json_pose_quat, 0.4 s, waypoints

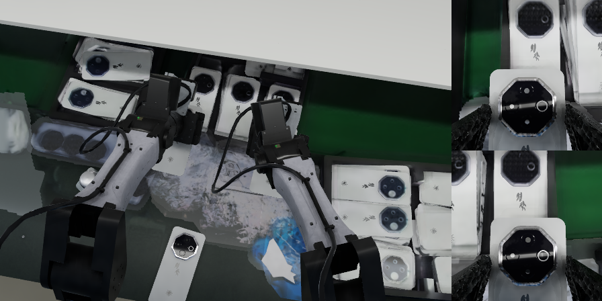R 483 -57 74, 51 -7 -86, -11 -99 2, 74. L 502 163 79, 53 -8 -84, -13 -99 1, 74. Camera 102 3 951, 36 5 -93, 15 -99 0
{"right": {"position": [0.483, -0.057, 0.074], "rotation": [0.024, 0.962, -0.048, 0.268], "gripper": 0.074}, "left": {"position": [0.502, 0.163, 0.079], "rotation": [0.022, 0.958, -0.060, 0.279], "gripper": 0.074}}

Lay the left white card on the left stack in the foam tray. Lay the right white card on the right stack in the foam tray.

{"right": {"position": [0.502, -0.052, 0.094], "rotation": [0.009, 0.953, -0.043, 0.300], "gripper": 0.063}, "left": {"position": [0.524, 0.160, 0.092], "rotation": [0.007, 0.948, -0.066, 0.313], "gripper": 0.062}}
